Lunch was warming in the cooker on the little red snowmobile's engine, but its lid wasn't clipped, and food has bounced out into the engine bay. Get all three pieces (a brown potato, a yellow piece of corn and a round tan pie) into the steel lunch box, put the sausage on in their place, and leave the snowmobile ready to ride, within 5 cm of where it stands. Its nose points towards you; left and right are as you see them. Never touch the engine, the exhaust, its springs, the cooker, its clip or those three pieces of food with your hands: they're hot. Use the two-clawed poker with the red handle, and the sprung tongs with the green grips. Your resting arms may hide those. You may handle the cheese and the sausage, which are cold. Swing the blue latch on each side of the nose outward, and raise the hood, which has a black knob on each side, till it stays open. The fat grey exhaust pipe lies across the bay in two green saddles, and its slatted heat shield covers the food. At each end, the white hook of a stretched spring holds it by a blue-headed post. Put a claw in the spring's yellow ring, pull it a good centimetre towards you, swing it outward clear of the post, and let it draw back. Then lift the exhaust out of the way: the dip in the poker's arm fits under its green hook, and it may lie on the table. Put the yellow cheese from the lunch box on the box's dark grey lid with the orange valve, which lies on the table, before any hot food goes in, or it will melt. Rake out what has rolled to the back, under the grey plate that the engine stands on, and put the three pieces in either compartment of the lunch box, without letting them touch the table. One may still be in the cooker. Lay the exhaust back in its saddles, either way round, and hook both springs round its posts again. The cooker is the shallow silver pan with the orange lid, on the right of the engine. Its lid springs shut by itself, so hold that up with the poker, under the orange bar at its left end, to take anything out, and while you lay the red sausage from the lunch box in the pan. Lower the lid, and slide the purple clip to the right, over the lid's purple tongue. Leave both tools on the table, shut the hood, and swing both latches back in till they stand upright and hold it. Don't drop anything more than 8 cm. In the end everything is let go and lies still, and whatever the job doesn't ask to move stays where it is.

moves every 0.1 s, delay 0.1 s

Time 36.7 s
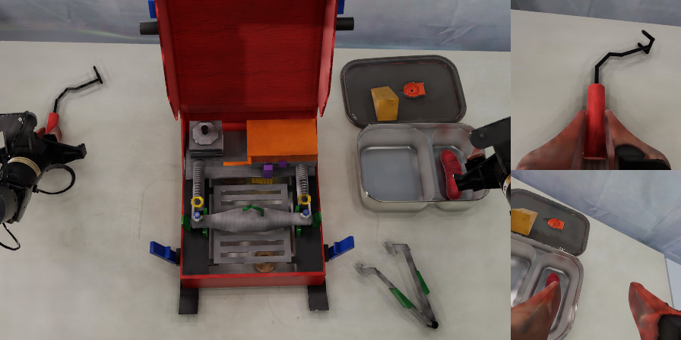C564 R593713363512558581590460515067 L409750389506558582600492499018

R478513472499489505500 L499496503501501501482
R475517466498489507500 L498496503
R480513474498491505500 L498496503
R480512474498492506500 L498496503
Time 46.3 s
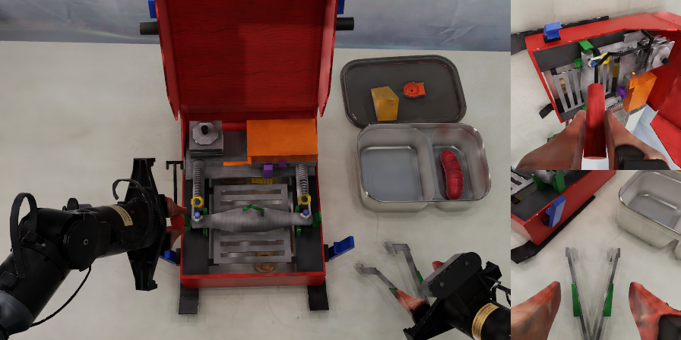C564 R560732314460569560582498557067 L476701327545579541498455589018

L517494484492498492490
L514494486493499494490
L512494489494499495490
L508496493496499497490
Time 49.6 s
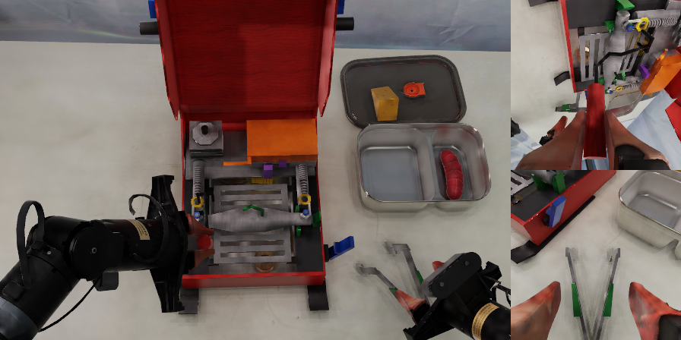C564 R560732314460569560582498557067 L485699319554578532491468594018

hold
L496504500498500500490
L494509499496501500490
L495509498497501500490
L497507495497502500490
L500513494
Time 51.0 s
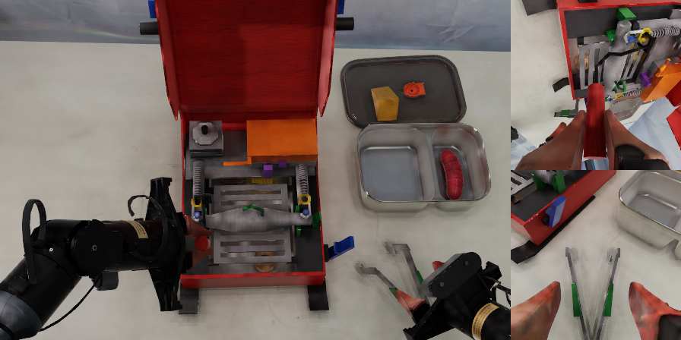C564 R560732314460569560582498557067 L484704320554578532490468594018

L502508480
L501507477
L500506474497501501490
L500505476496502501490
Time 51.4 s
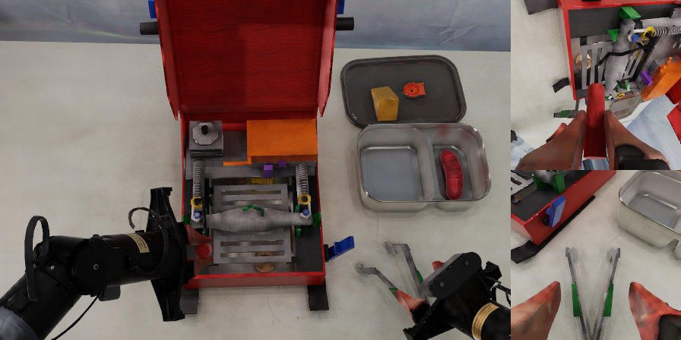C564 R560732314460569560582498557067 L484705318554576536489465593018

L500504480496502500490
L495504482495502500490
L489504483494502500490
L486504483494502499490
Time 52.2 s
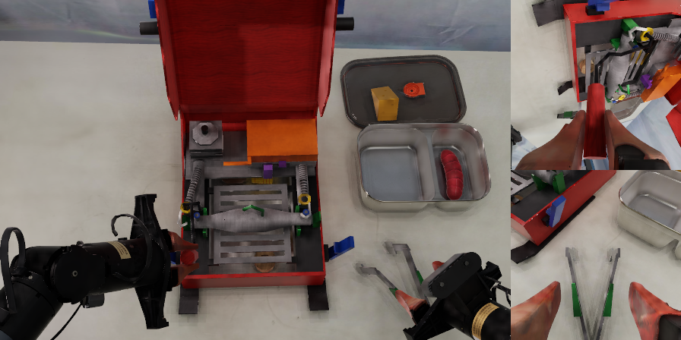C564 R560732314460569560582498557067 L480704316555576535489465593018

L503501509495501500490
L505500517495501500490
L506500521496501500490
L503500518497502501490
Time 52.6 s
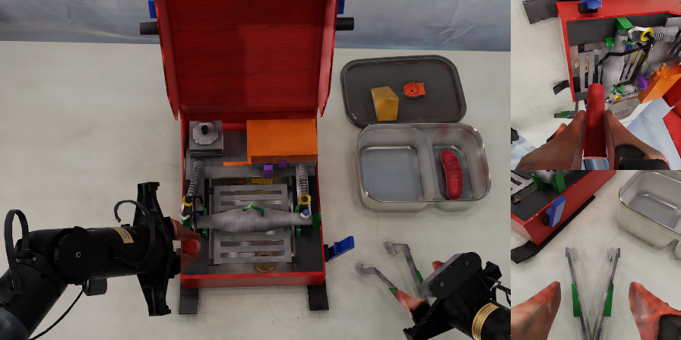C564 R560732314460569560582498557067 L481704320555577533489467594018

L500498515498502502490
L499499507499502502490
L499500500499502502490
L498502497
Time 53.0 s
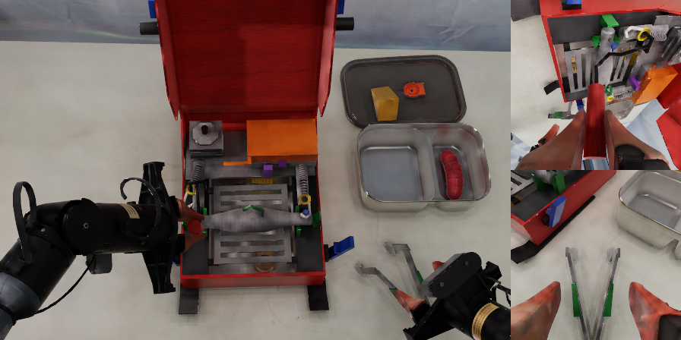C564 R560732314460569560582498557067 L482703326555577532490468594018

L498502497
L498490497499501501490
L497479496499500500490
L496479495499500499490
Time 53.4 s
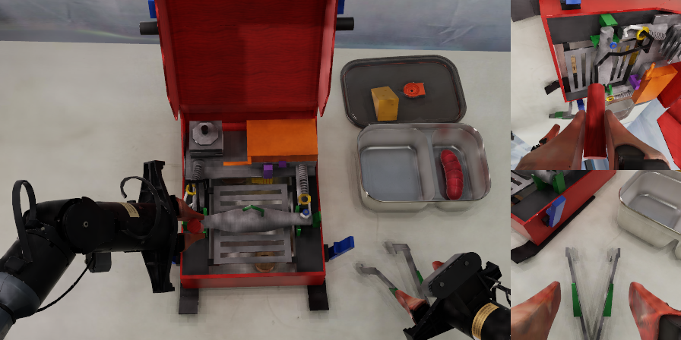C564 R560732314460569560582498557067 L482702326555578532490468594018

L494484494500501499490
L491488492
L488488492
L491490493
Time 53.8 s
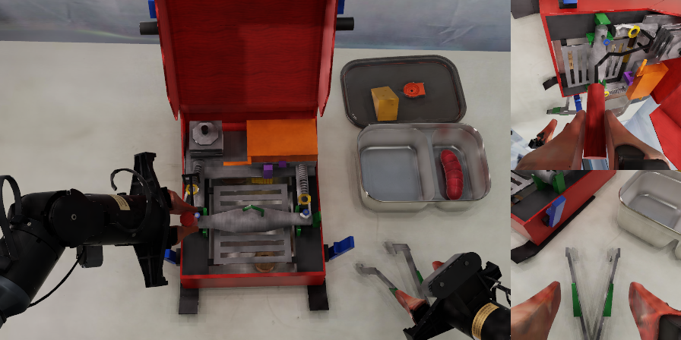C564 R560732314460569560582498557067 L479697326555577532489468594018

L496492493
L500497493
L502500494
L502499494
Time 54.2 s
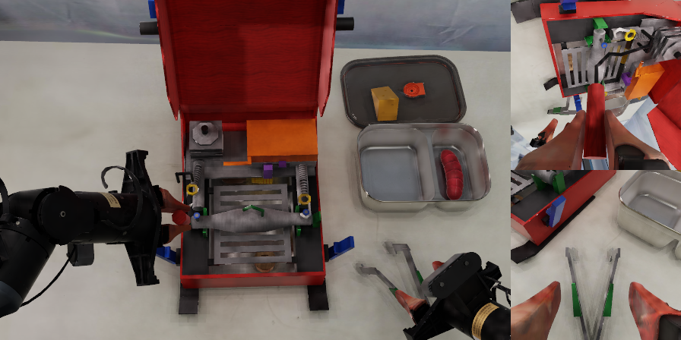C564 R560732314460569560582498557067 L477696326555577532489468594018

L501499494
L501499494
L501500494
L501500494
L501499494
L501500494
L501500494
L501500494
L501500494
L501500494
L501499495
L501499496
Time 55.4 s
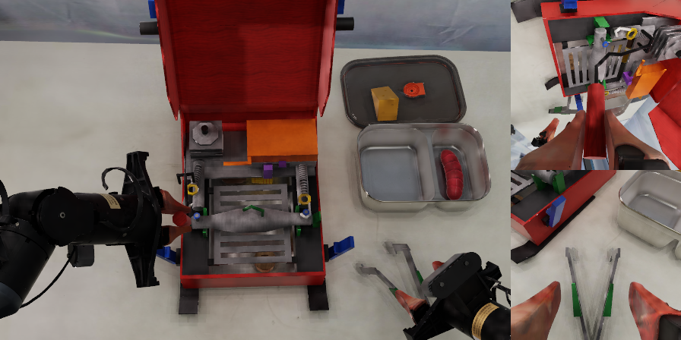C564 R560732314460569560582498557067 L478696326555577532490468594018

L500499497
L500500498
L500500497
L501500497
L501500497
L500500497
L500500498
L500500498
L500500497
L501500497
L514494496498504501490
L528488494498507502490
L531487494497508502490
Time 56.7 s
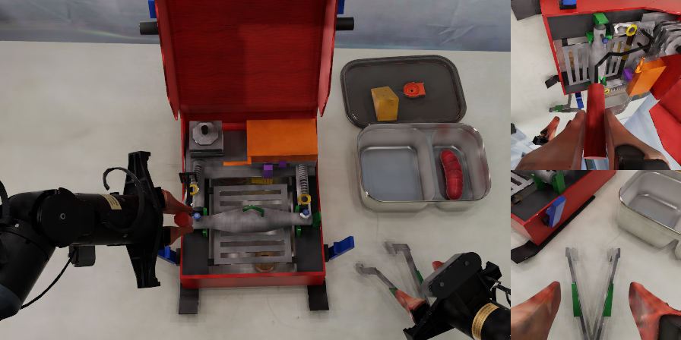C564 R560732314460569560582498557067 L480694325556577531492467594018

L534491495497508502490
L537494496498508502490
L536496496498508502490
L537503497499508501490
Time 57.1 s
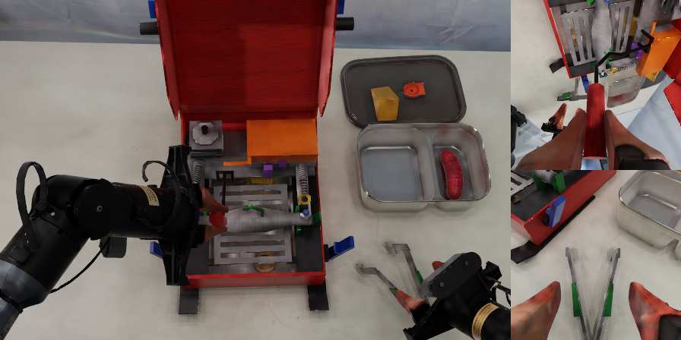C564 R560732314460569560582498557067 L492690323558577526501468595018

L537509499499508500490
L537512500500508500490
L526508503501505499490
L523508503501504499490
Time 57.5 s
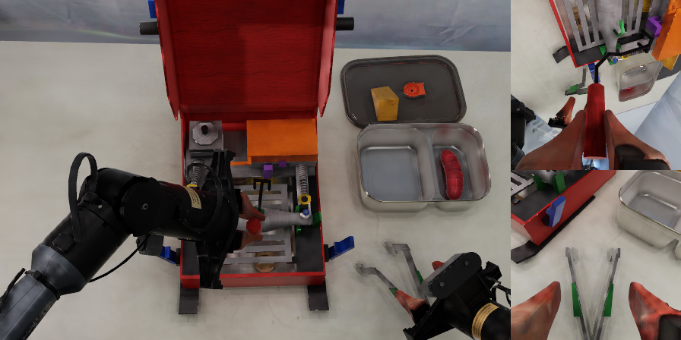C564 R560732314460569560582498557067 L503693322560578519510469595018

L520508502501504499490
L520509502501504500490
L518509502501503500490
L514506503
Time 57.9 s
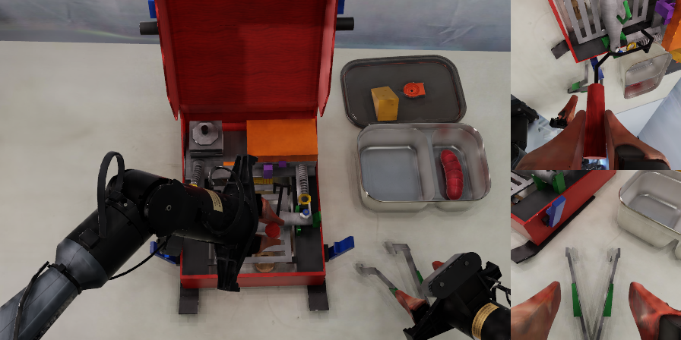C564 R560732314460569560582498557067 L508695321561578516514469594018

L512505503501502499490
L511504503
L511504503501502500490
L512505503
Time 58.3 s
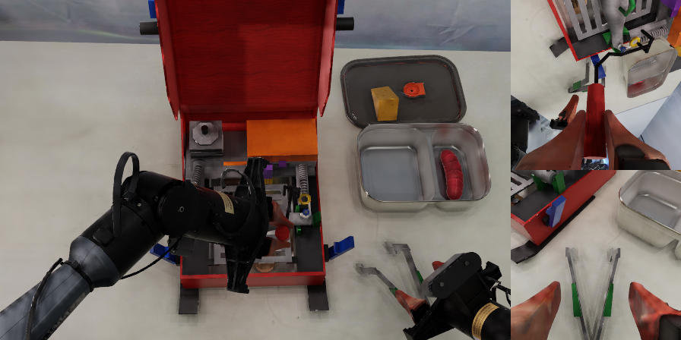C564 R560732314460569560582498557067 L511697321562577515516469594018

L509503503
L506502503
L503501503
L501501504
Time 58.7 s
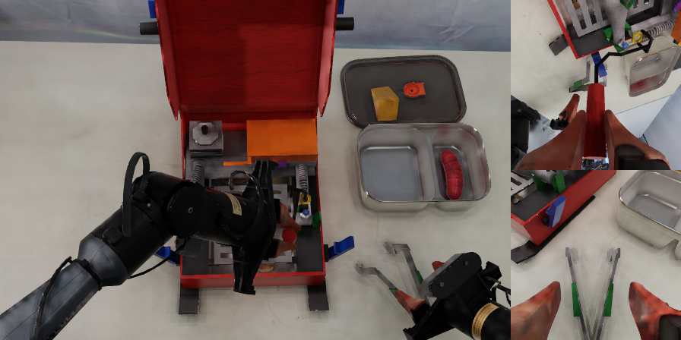C564 R560732314460569560582498557067 L513698321562577515517469593018

L499501504
L500501504
L500501503
L500501503
L501501503
L501501503
L500501503
L500501503
L501501503
L501501503
L501501503
L501501503
L501501503
L501501502
L498505503
L496509503499499501490
L496508502
L497507501
L498512500
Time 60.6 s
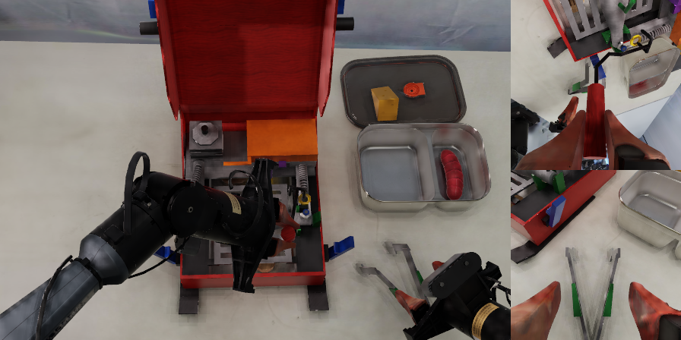C564 R560732314460569560582498557067 L513699322561578515517468593018

L498520500
L499518500
L499511501
L499506500
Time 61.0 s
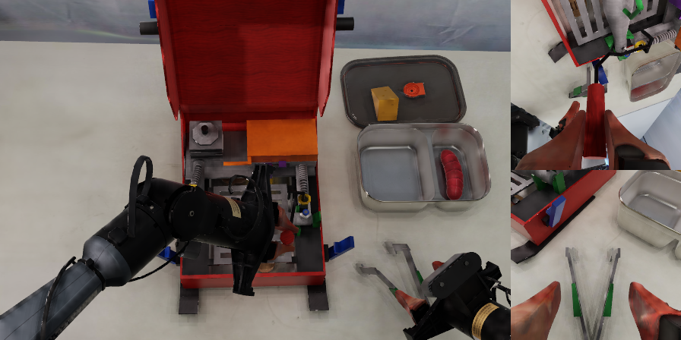C564 R560732314460569560582498557067 L513703322561578515517469593018

L499504500
L501503493
L503502485499500499490
L502503482
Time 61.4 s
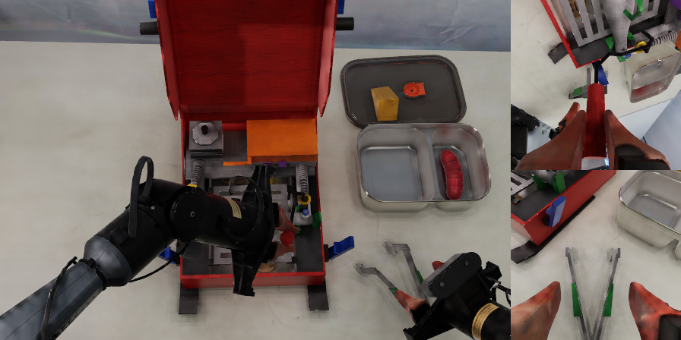C564 R560732314460569560582498557067 L513703321561578515517468593018

L502504480
L500504478499500501490
L500503473
L499502476498502502490
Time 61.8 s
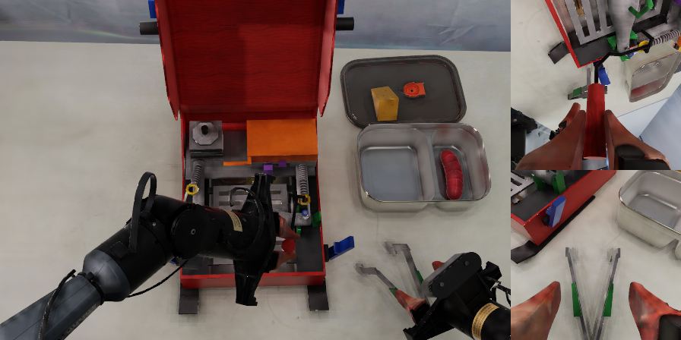C564 R560732314460569560582498557067 L513705319562576519515465593018

L500501480497502501490
L507500486497502501490
L514500489497502501490
L518499490497502501490
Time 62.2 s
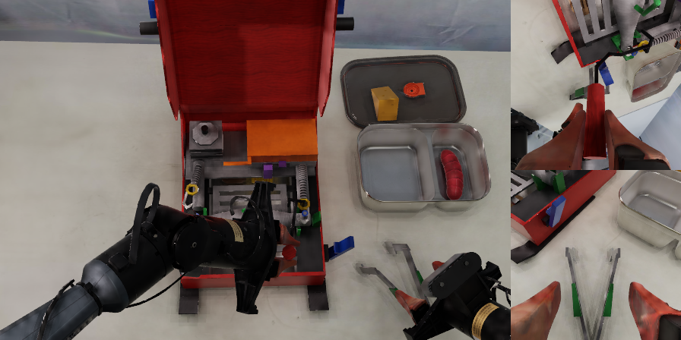C564 R560732314460569560582498557067 L514705317561577520514464592018

L521500491497502500490
L515500490497502500490
L509501489497503500490
L501501497496503501490
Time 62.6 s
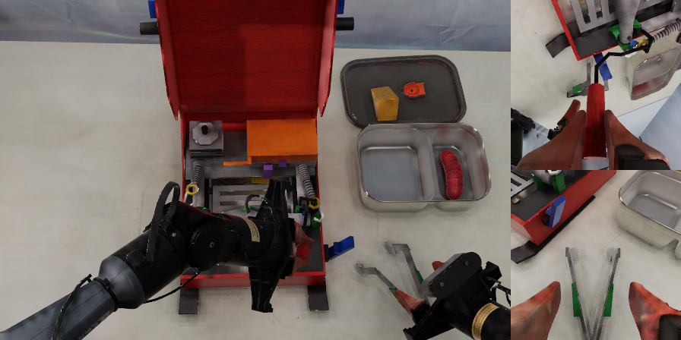C564 R560732314460569560582498557067 L518704318561577520514464592018

L496500506495503501490
L493498514495503500490
L491499517496503500490
L493499514497502501490
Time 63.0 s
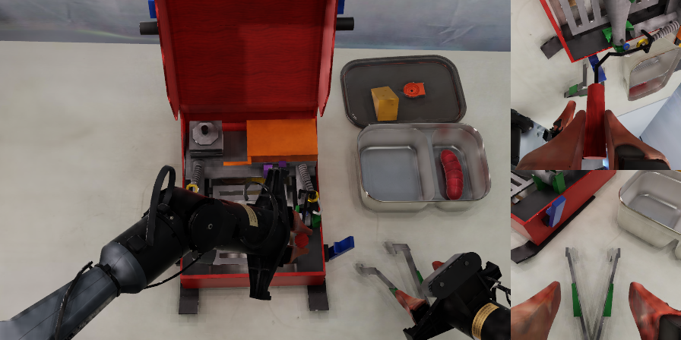C564 R560732314460569560582498557067 L517704322561577518515466593018

L495499510498502501490
L496498507
L495498506
L497499503
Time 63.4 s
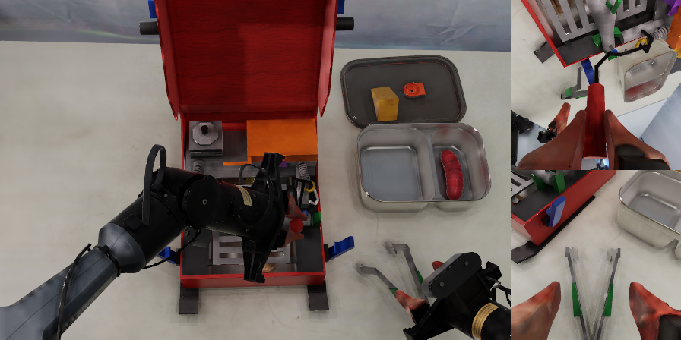C564 R560732314460569560582498557067 L516703327561577516516467593018

L498500500
L499501498
L499501498
L497490498
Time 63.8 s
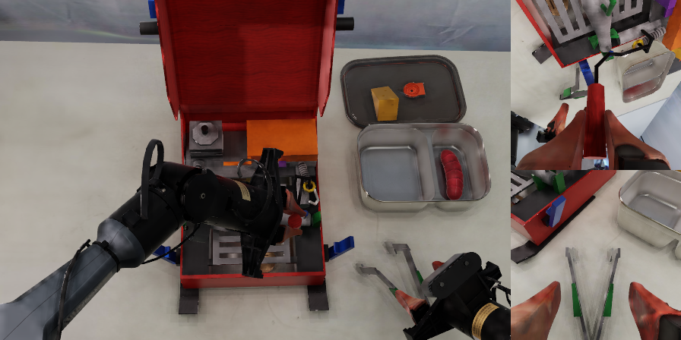C564 R560732314460569560582498557067 L515703327561577516517467593018

L495480498499500501490
L495477498
L495477498
L495484497
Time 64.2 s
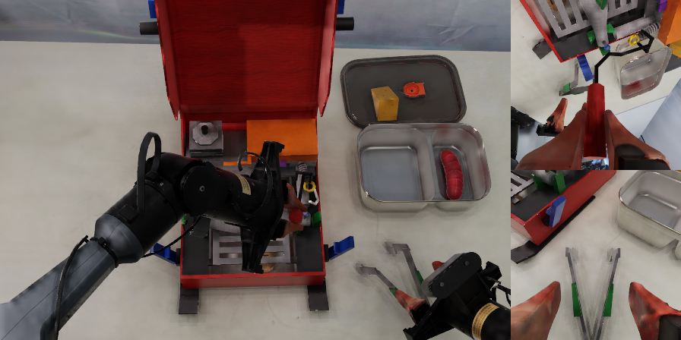C564 R560732314460569560582498557067 L515698328561577516517468593018

L495490497
L498496497
L500498496500501500490
L500498497
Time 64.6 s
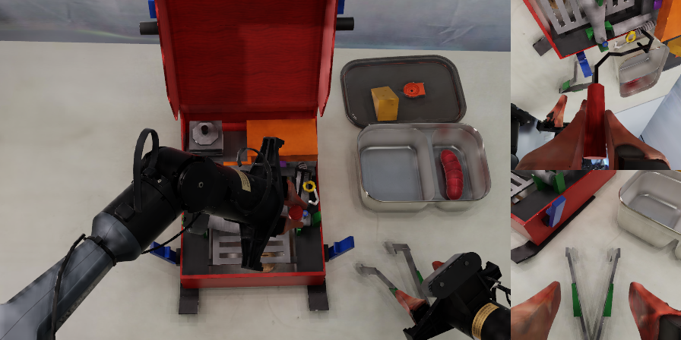C564 R560732314460569560582498557067 L515696328561578516517468593018

L500498497
L500498497
L500498497
L500498497
L500498497
L499498498
L499498498
L499498498
L500498497
L500498497
L499498498
L499498498
L485492498502496500490
L472486497503493500490
L464483498504490501490
L459493501506488500490
L460504500506489499490
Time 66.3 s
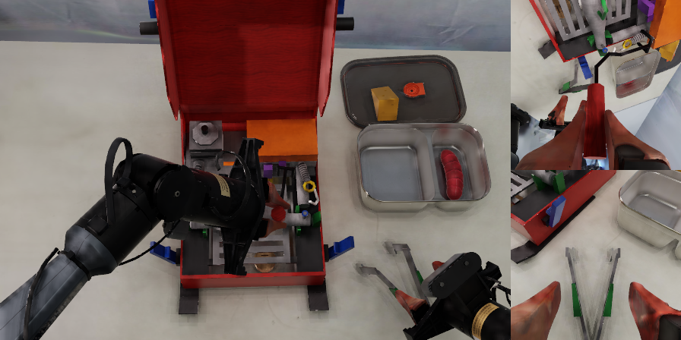C564 R560732314460569560582498557067 L508692326560577521511466593018

L467509500506491499490
L475512501505493499490
L482511502504495499490
L485511502504496499490
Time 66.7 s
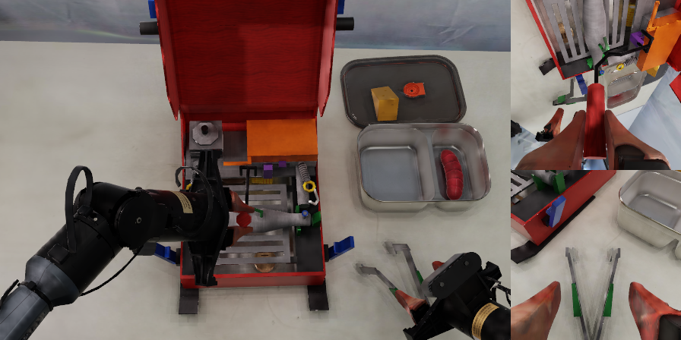C564 R560732314460569560582498557067 L498696326558576530503461592018

L488509502503496499490
L491505502503497499490
L492504502502497499490
L493504501502498499490
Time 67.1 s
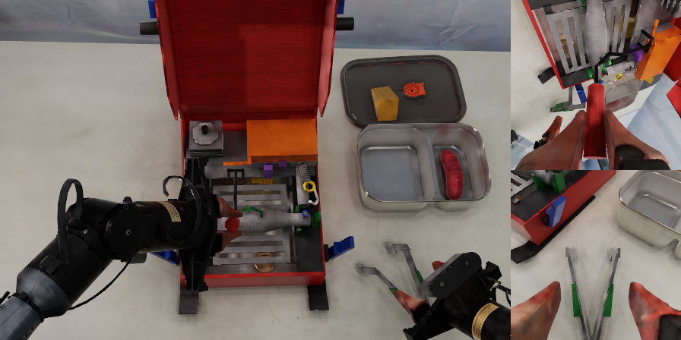C564 R560732314460569560582498557067 L494699326557575534500459591018

L493504501502497499490
L493504501502497499490
L494502502
L496500502
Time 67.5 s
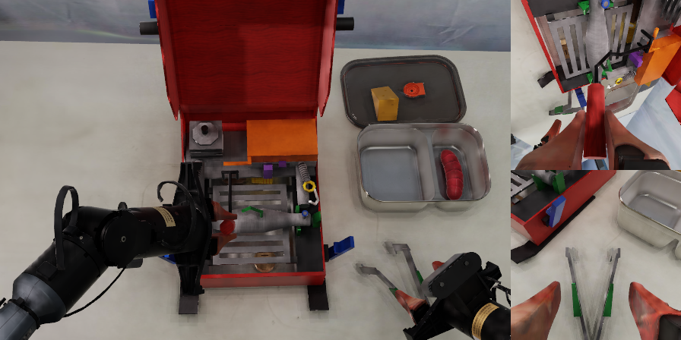C564 R560732314460569560582498557067 L492701326556574536498458591018

L499499502
L501498502501500500490
L501498502
L501498501
L500498501
L500498502
L500498502
L500498501
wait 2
L500499502
L500499501
hold
L500499502
L500499502
L499510501
L498521501499500500490
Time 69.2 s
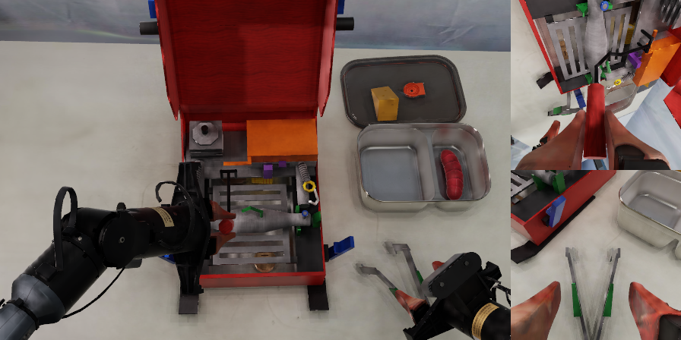C564 R560732314460569560582498557067 L492701326557574536497458591018

L498520501
L499514501
L508504502500500501490
L518499503501500501490
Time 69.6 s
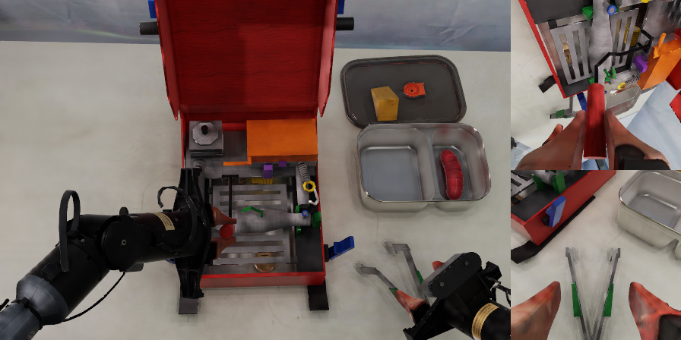C564 R560732314460569560582498557067 L492705326557574536498458591018

L524499504
L525500504
L516501504
L508502503
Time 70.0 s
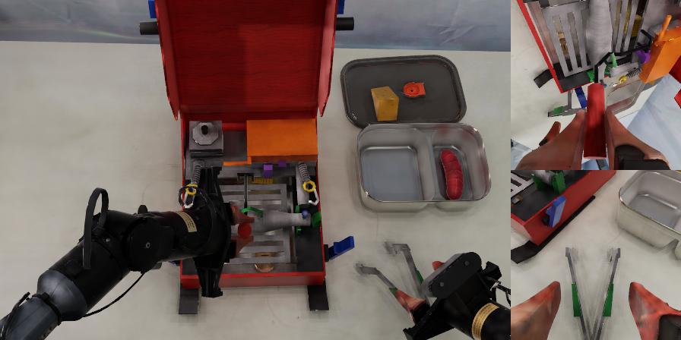C564 R560732314460569560582498557067 L499704326557574536499457590018

L502494501
L500486499501500500490
L500481498
L499479496
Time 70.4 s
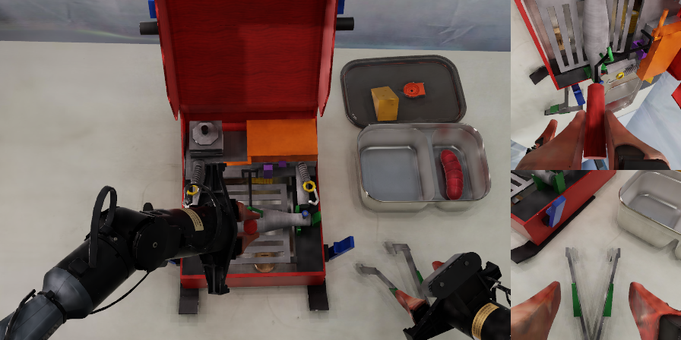C564 R560732314460569560582498557067 L500702327556574537498457590018

L499475494
L499470493
L498468490
L498468488
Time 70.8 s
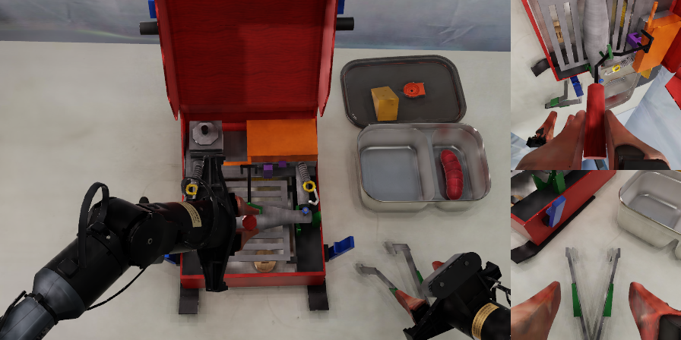C564 R560732314460569560582498557067 L500695325556574536498457590018

L498472488
L498476489
L498485493
L498491496
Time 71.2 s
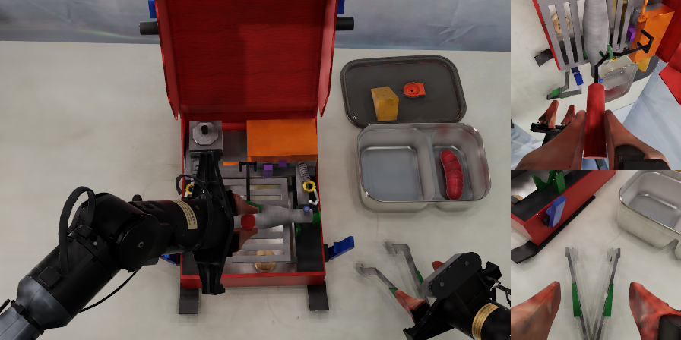C564 R560732314460569560582498557067 L500688322556574536498457590018

L499496499
L500498501500500499490
L500497501
L501497500
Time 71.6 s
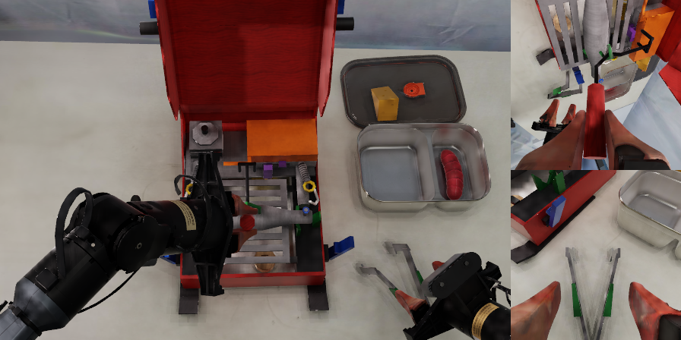C564 R560732314460569560582498557067 L499687322556574536498458591018

L501497500
L501498500
L501498500
L501498500
L501498500
L501497501
L501498501
L500498500
L500498500
L500498501
hold
L485499499501496500490
L470499498501492500490
L466500498501490501490
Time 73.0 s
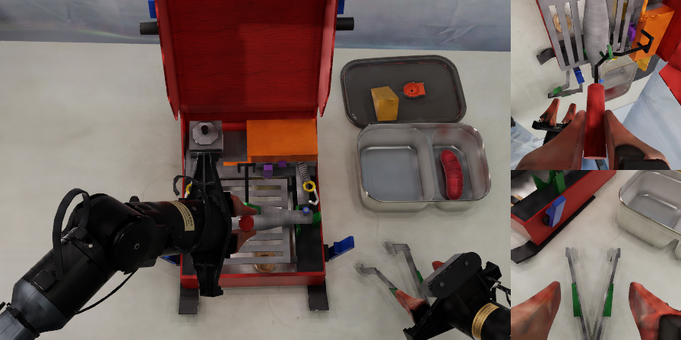C564 R560732314460569560582498557067 L498687321556574536497458591018

L462500496500489501490
L458502494499489502490
L466502494499492501490
L464503493499492502490
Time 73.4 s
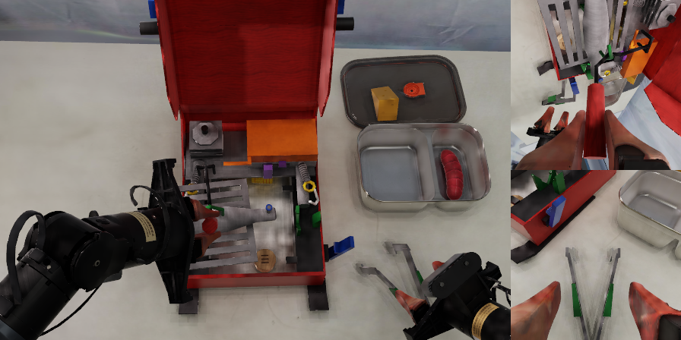C564 R560732314460569560582498557067 L485686320551574543486458590018

L461503492500491502490
L468503493500493502490
L467503493499492501490
L463504493499490500490
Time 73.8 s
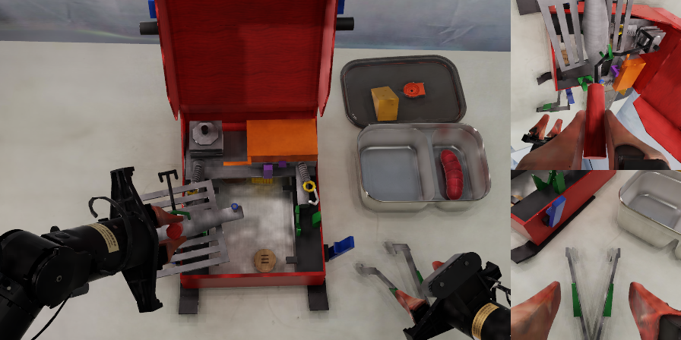C564 R560732314460569560582498557067 L476686319547574547479458588018

L456505493499488500490
L455507493499488500490
L469506494499492500490
L470507495499492500490
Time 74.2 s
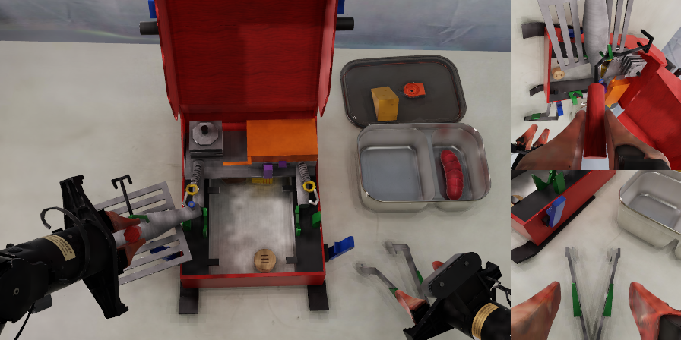C564 R560732314460569560582498557067 L462687318541574553467458584018

L465508495499490500490
L473507496499492500490
L472510496499492500490
L468513497499490500490
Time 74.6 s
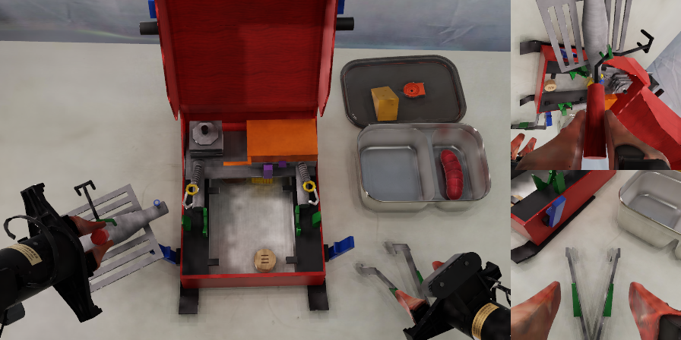C564 R560732314460569560582498557067 L452689318535574557458458581018

L463519498500488500490
L464524500501489500490
L473532501500492500490
L482537503500494500490
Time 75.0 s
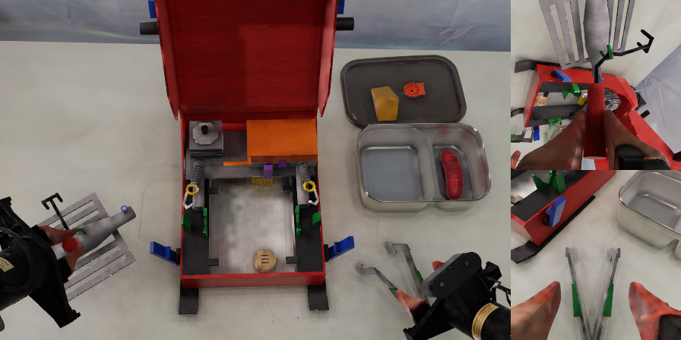C564 R560732314460569560582498557067 L441696317528575560449459576018

L490527503500497500490
L496529503
L500533502500500500490
L501535501
